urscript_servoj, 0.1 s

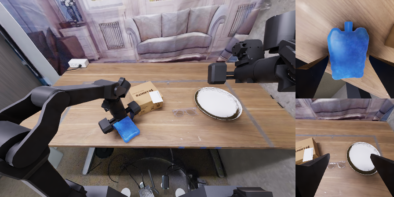R joints 0 70 74 -44 0 -1, 355 -250 292, 77 0 -63, 1 -100 1, 86. L joints -17 103 67 -51 3 -55, 309 145 41, 5 -7 -100, 61 -79 8, 86. Camera 8 23 542, 69 1 -73, 0 -100 -1
servoj([0.0011, 1.2219, 1.2999, -0.7648, 0.0042, -0.0130]) # right
rq_move(0) # right
servoj([-0.3031, 1.7940, 1.1683, -0.8825, 0.0496, -0.9548]) # left
rq_move(0) # left

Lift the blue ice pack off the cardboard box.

servoj([-0.3006, 1.8001, 1.1548, -0.8633, 0.0509, -0.9522]) # left
